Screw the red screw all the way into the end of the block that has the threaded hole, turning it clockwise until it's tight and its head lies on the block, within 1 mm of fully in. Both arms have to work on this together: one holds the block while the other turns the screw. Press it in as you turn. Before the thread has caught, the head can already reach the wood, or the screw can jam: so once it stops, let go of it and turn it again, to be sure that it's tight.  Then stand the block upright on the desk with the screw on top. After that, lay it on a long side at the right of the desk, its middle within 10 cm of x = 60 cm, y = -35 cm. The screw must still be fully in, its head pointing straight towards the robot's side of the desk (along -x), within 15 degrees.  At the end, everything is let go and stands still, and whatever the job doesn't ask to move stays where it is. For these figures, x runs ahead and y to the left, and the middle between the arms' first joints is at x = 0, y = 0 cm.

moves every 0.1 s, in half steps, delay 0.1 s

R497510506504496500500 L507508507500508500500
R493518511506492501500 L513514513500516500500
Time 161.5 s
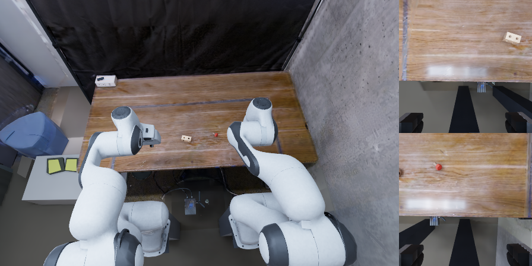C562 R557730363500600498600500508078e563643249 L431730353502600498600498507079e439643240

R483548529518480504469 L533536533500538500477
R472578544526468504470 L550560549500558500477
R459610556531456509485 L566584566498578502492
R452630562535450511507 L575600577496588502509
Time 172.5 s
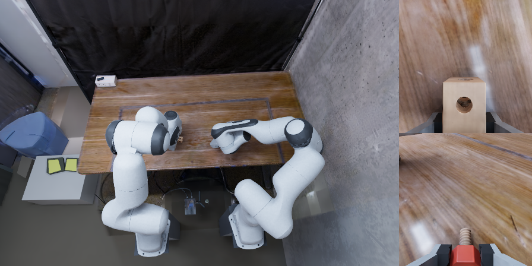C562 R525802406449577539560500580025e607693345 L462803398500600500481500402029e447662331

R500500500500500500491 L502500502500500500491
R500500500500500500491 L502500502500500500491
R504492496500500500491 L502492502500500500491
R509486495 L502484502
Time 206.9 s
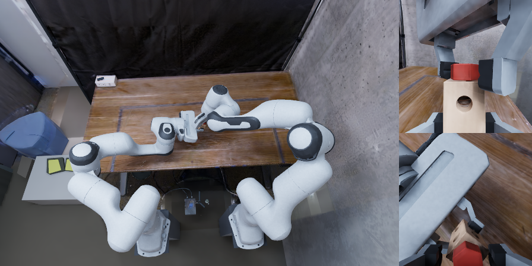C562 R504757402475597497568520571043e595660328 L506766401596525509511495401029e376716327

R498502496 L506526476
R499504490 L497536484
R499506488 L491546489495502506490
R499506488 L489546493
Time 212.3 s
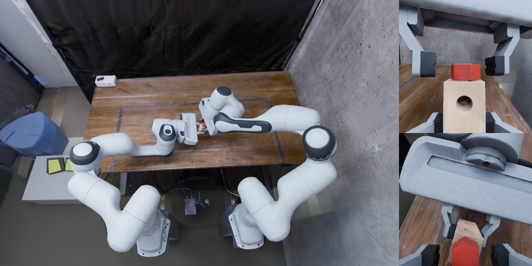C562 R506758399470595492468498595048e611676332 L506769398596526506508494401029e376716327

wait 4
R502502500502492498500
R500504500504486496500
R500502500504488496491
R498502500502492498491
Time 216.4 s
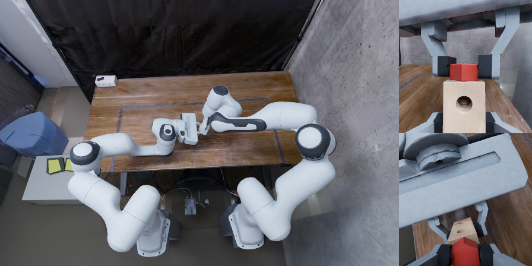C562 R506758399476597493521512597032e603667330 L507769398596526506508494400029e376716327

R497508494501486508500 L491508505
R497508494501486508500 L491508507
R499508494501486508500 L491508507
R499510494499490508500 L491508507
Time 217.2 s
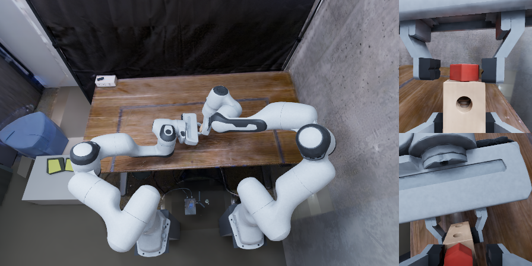C562 R506758399476597494511509599038e604668331 L507769397597526505507494400029e376716327

R501508494497500506500 L493506505
R502506496 L496506504
R502502498 L498504500
L498504498
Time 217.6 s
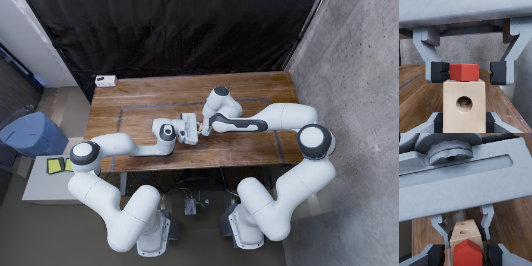C562 R506759399474596492510511599038e606670331 L506769398596526506508494401029e376716327

hold
hold
hold
hold
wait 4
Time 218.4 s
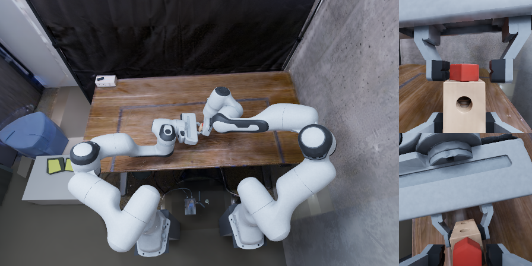C562 R506759399473596492510511599038e607671331 L506769398596526506508494401029e376716327

hold
hold
hold
hold
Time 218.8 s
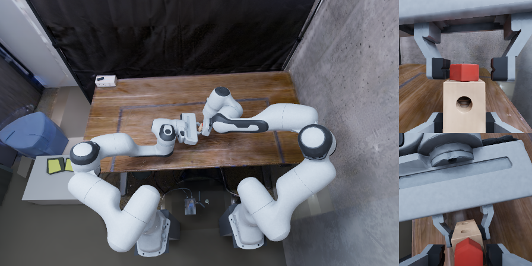C562 R506759398473596493510510599038e606671331 L506769398596526506508494401029e376716327

hold
hold
hold
hold
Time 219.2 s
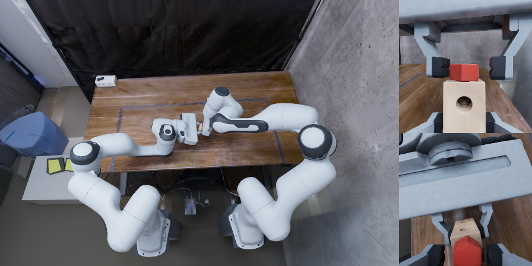C562 R506759399474596493510510599038e606670331 L506769398596526506508494401029e376716327

R496498502496504502500
R496496504494508503500
R494496503494508503491
R496496504496506504491
R496496504496504504483
R494496503496504504484
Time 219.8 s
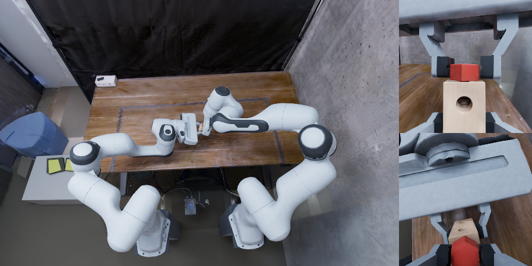C562 R506759399473596493512511599024e606670331 L506769398596526506508494401029e376716327

R494498501496502504486
R494498503496502504491
R494498503496502502491
R492502503492518501491
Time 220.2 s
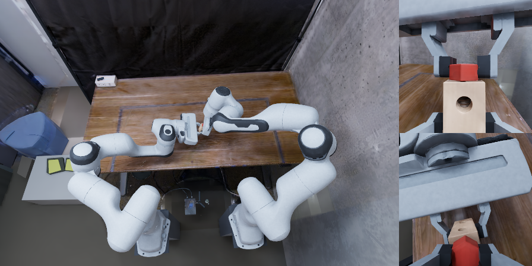C562 R506759399473596492513511599022e606670331 L506769398596526506508494401029e376716327

R490506501488532499490
R488510501486544497490
R500500500500500500490
R500500500500500500490
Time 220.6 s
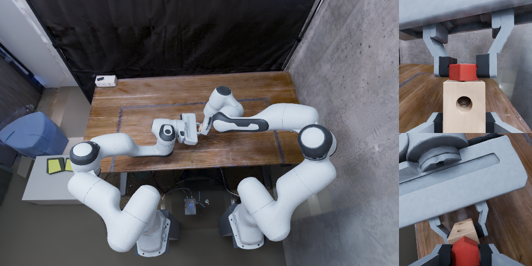C562 R506759399471595491523516596022e606670331 L506770398596526506508493401029e376716327

hold
hold
hold
L502498502502498498529
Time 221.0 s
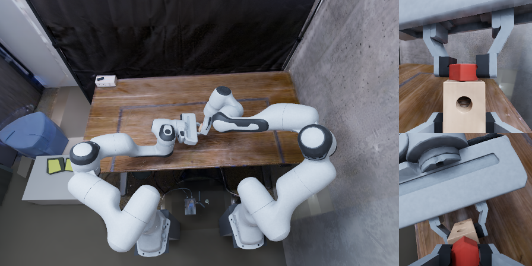C562 R506759399471595491522516596022e606670331 L506770398596526506508493401029e376716327

L502498502502498498529
R518500502 L494496501502498498522
R536500503500500498490 L486494499
R573508509498516496490 L466488497
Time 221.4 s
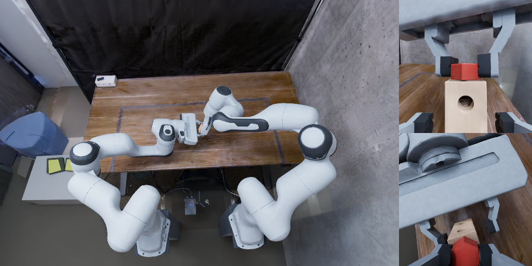C562 R506759399471595491523516596022e607670330 L506770398596526506508494401058e376716327

R605514512499532494490 L444482495
R627528514495556487490 L423476489
R633538512494574483490 L409474484
R631546514492586479490 L407474481
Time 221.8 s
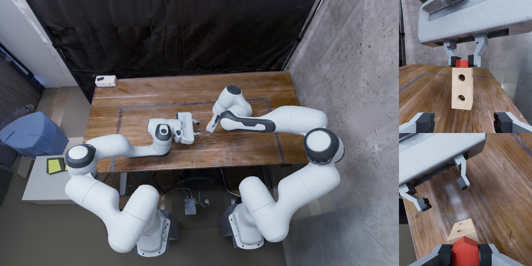C562 R520760403471595494541518589022e611669325 L499768399596526508510494401056e372715323

R625548514492592475490 L413474480
R623546515492594473490 L438480480
R623544515492594473490 L458484480500506502500
R625542516492594473490 L480490482500506502500
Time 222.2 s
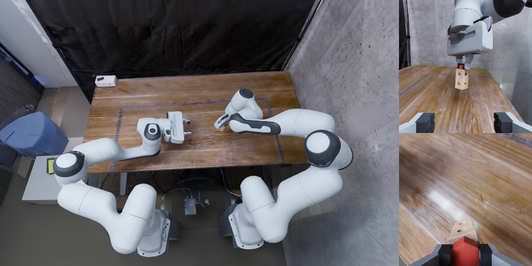C562 R539767407477597500579519559022e610664320 L486765399596525509511494401056e367711314

R627540516492596473490 L493494485e493500485
R625540518492596473490 L499496486e495504491
R621538521490594473490 L499496488
R600538523492582477490 L499496490
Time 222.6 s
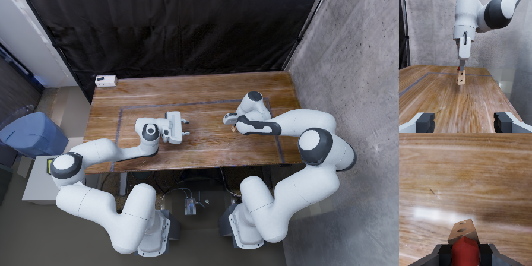C562 R558774409488599503599512512022e605659319 L485764398596526508510495401056e366710312

R582540524494568479490 L497496490
R551544517497544486490 L497496492
R527550511499524490490 L496498496
R512546505501510492490
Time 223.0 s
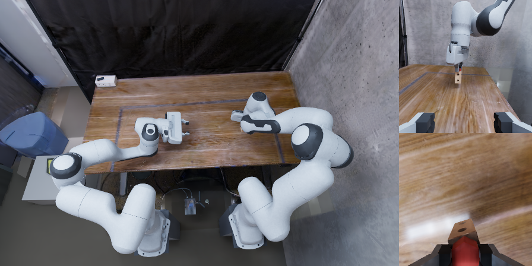C562 R571780412496600501597504478022e601659322 L485764397596527507508495400056e365710311

R504542504503502494490
R500536504
R502532504 L504498500
R502528504e517524516
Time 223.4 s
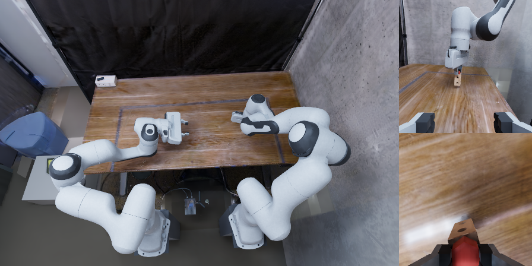C562 R571785412498600501597502474022e601660325 L484764396596527506508494401056e365710311

R501528506e517524516
R501526506
R502526504
R502524504
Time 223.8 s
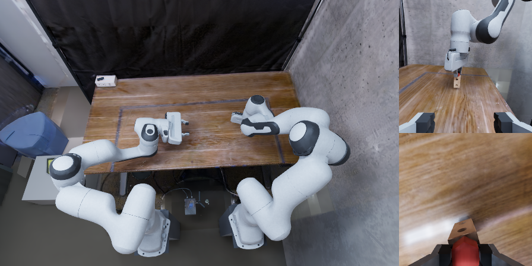C562 R571787412498600502597502474022e602662325 L485764396596526506508494401056e365711311

R502522504
R502518504
R500516504
R500516504
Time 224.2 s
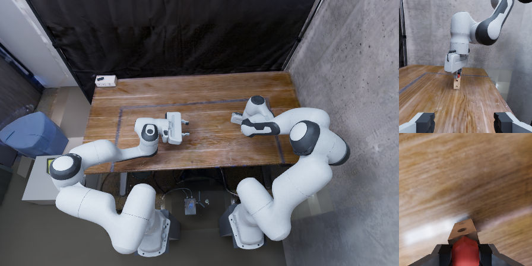C562 R571788412498600502596503474022e602663326 L485763396596526506508494401056e365711311

R500514504
R500514502
R500510502
R500510500
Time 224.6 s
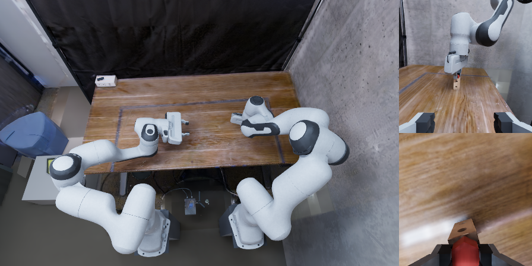C562 R571788412499600502597501475022e602663327 L485763396596526506508494401056e365711311

R500508500
R500508500
R500508500
R500504500
R500500500
R500500498498500502540
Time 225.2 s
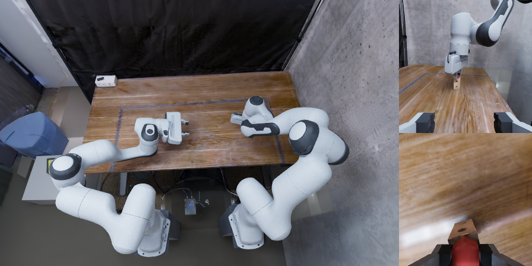C562 R571788412500600503597501475022e602663327 L485763396596526506508494401056e365711311

R500500498498500502540
R500500498498500502536
R502498498498500500515
R502498498
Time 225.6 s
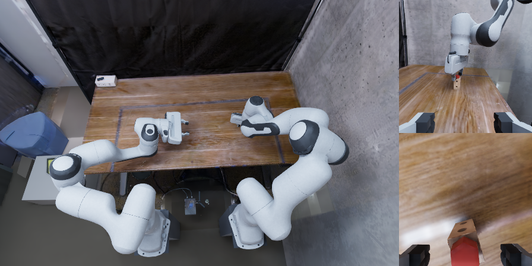C562 R571789413499600502597501475066e603664327 L485763397596526507508494401056e365711311

R502496498
R502498498
R502498496494498499500
R502498496490498501500
R500496498478494502500
R496496500465490505500
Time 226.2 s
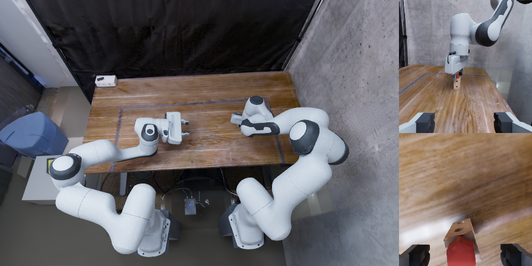C562 R572789412500600499597500475066e603664327 L485763397596526507508494401056e365711311

R494496503455486508500
R491498507451484509500
R489502511447482511500
R489506511445482511500
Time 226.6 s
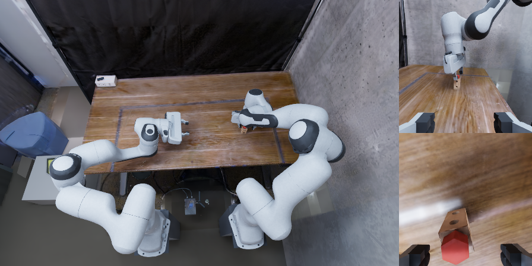C562 R573788411501597477598495481066e603668331 L485763397596526507508494401056e365711311

R489512513443482513500
R491520513443482513500
R493528513441484513500
R495532514441484513500
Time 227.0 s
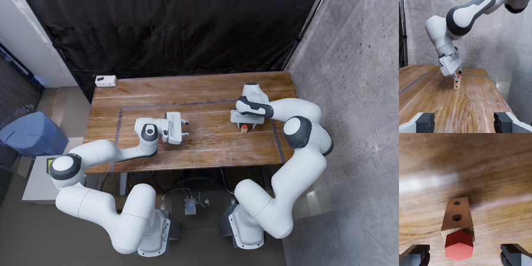C562 R572788410502587450599493491066e601677340 L485763397596526507508494401056e365711311

R495534514443486511500
R497534516443486511500
R497530516447488511500e443636573
R496526518449490511500e436640564
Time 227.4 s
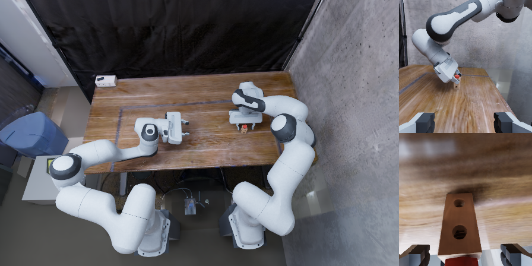C562 R572791409505568427600494502066e595692351 L485763397596526507508494401056e365711311

R498522518461492510500
R502520518471494507500
R504514518484498504500
R506506517494498503500
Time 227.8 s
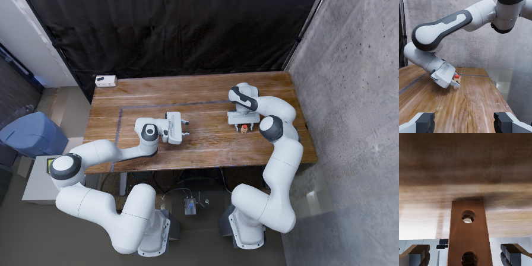C562 R571794409507551415600499507066e589706358 L485763397596526507508494401056e365711311

R508500517
R509496513
R509494511
R505496509
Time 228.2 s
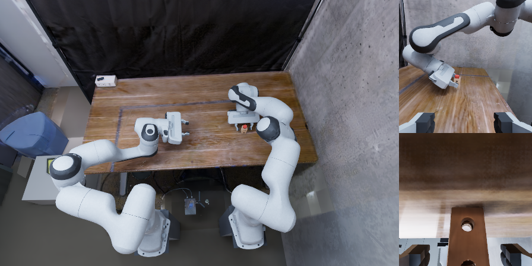C562 R571795411505550414600500506066e587710359 L485763397596526507508494401056e365711311

R504500504
hold
R500504498
R500504498
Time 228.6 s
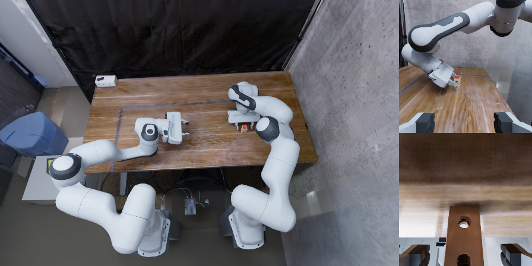C562 R572794412506550414600500507066e586710359 L485763397596526507508494401056e365711311

hold
hold
hold
hold
R500498500500500500491
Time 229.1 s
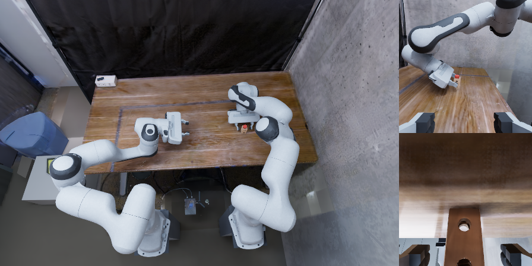C562 R572795411507550414600500508066e586710359 L485763397596526507508494401056e365711311

R500498500500500500491
R500498500500500500483
R500498500500500500483
R500498500500500500483
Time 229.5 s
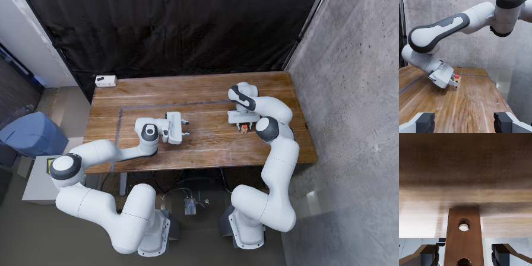C562 R572795411507550414600500508039e586710359 L485763397596526507508494401056e365711311

R500498500500500500483
R500498500500500500483
R500498500500500500483
R500498500500500500491
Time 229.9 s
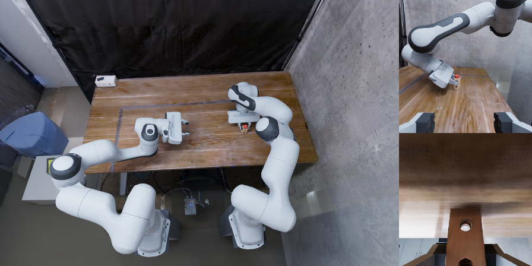C562 R572795411507550414600500508029e586710359 L485763397596526507508494401056e365711311

R500498500500500500491
R500494502506500501491
R500490504512500501490
R501484512526500502490
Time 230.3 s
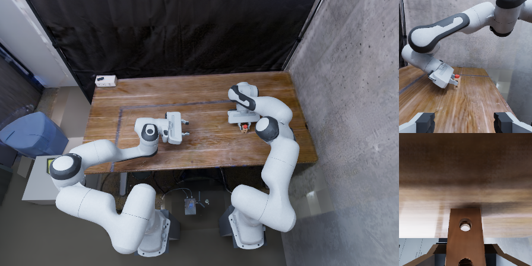C562 R572795412507550414600500508029e586709359 L485763397596526507508494401056e365711311

R501478514540500504490
R503474512550500503490
R505472509556500501490
R504474502558502501490e589392426
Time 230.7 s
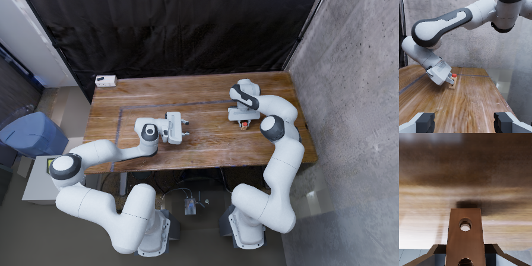C562 R572794417505566425600502508029e591703356 L485763397596526507508494401056e365711311

R502478496560502500490e588398420
R499486494562504500490
R497492494564504502490
R493494493564504502490
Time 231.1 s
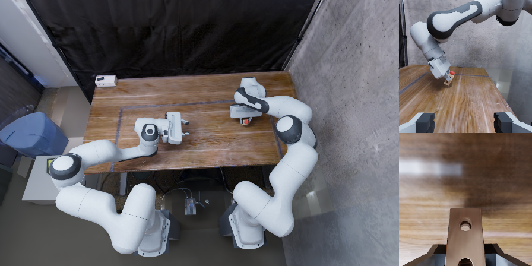C562 R573791423503586448600501509029e601691348 L485763397596526507508494401056e365711311

R491494493564506502490
R491496493564506502490
R490498495564506504490
R488500495562506504490
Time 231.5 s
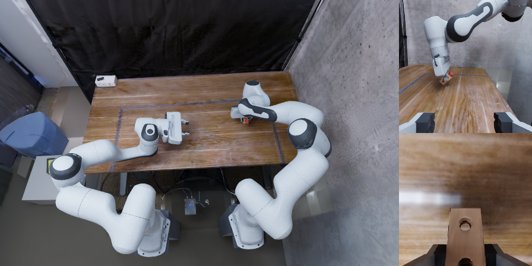C562 R574792427502598479600500510029e609684339 L485763397596526507508494401056e365711311

R488502495560506506490
R488504495558508507490
R490504497558508507490
R490504497553508509490
